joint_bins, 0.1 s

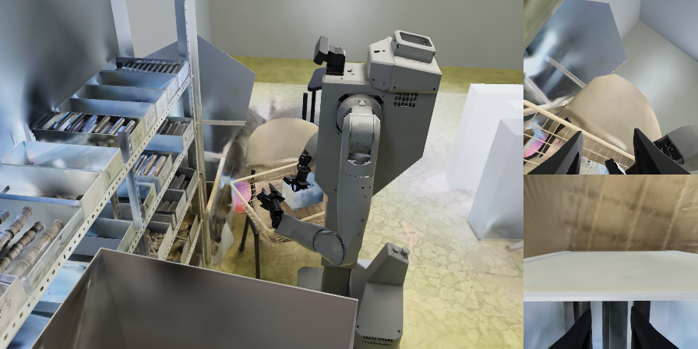R joints 22 -62 36 86 -34 -18 9, 230 -454 66, 23 16 -96, 58 -81 0, 31. L joints 0 23 -55 -85 61 -20 38, 353 -149 316, 40 -87 29, -76 -15 63, 40. Camera 140 1575 1577, 11 -82 -56, -99 -14 0

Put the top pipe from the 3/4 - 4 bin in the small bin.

129 127 128 129 127 127 128 91 128 128 128 128 128 128 128 114
